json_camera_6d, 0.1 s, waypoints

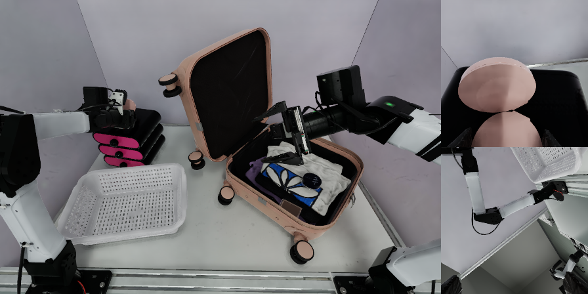R 92 -15 467, -95 28 11, 29 95 12, 85. L -371 -121 839, 8 -19 98, 99 14 -6, 58. Camera 670, 2 -75 -66
{"right": {"position": [0.092, -0.015, 0.467], "rotation": [0.071, -0.144, 0.987, 0.290, 0.950, 0.117], "gripper": 0.085}, "left": {"position": [-0.371, -0.121, 0.839], "rotation": [0.124, -0.971, -0.202, 0.989, 0.138, -0.056], "gripper": 0.058}}

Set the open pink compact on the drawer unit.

{"right": {"position": [0.093, -0.004, 0.476], "rotation": [0.096, -0.128, 0.987, 0.313, 0.945, 0.093], "gripper": 0.085}, "left": {"position": [-0.372, -0.120, 0.841], "rotation": [0.108, -0.973, -0.204, 0.990, 0.125, -0.071], "gripper": 0.051}}
